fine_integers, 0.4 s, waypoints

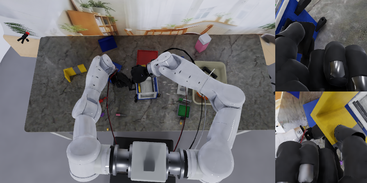R 469 58 209, 26 3 -97, 13 -99 1, 9, tips -3 -135 206, 2 -143 192, -25 -123 111, 3 -113 108, 6 -116 93. L 446 98 81, -37 -93 -4, 9 1 -100, 10, tips 24 145 192, 30 158 181, -4 137 98, 19 125 96, 23 129 78. Camera -14 32 1277, 34 2 -94, 4 -100 0
46882,5806,20855,-30971,-2021,-4130,883,-250,-13543,20629,237,-14337,19199,-2487,-12305,11144,305,-11325,10756,572,-11644,9298,44626,9778,8064,-4795,-20758,20176,986,2397,14486,19210,3048,15769,18055,-410,13698,9793,1916,12514,9633,2285,12887,7837

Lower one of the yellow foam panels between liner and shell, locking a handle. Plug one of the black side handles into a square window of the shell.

46877,5799,20853,-30981,-2032,-4145,0,-295,-13547,20644,234,-14348,19208,-2488,-12305,11144,304,-11326,10755,572,-11644,9298,44748,9618,7781,-4806,-20880,20021,0,2377,14481,19220,3042,15797,18077,-416,13703,9789,1915,12515,9632,2286,12886,7838
